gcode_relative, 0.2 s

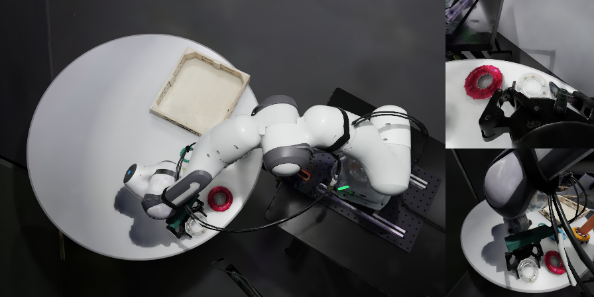R 379 434 16, -70 4 -71, 6 100 0, 85. Camera 237 503 1419, 15 -25 -96, -86 -52 0

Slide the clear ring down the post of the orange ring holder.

G91 G1 X2.0 Y-21.9 Z36.2 A0.1 B0.2 C-4.0 S69.6
